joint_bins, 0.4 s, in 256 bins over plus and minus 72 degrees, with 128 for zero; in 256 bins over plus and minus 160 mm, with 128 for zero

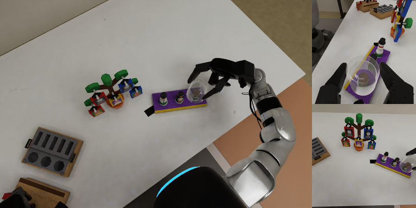R joints -14 -65 2 32 41 -12 47, 281 -247 95, -7 86 -50, 100 9 1, 63, tips -4 61 147, -2 140 144, -47 55 75. L joints 28 82 17 -2 14 4 2, 252 393 65, 2 20 -98, 100 -9 0, 35, tips 12 81 135, 14 133 133, 55 59 66. Camera 116 21 765, 28 -17 -95, -54 -84 -1

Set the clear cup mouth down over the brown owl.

125 132 130 135 125 123 129 147 128 128 128 128 128 128 128 128 128 125 127 123 130 129 127 130 85 128 128 128 128 128 128 128 128 128
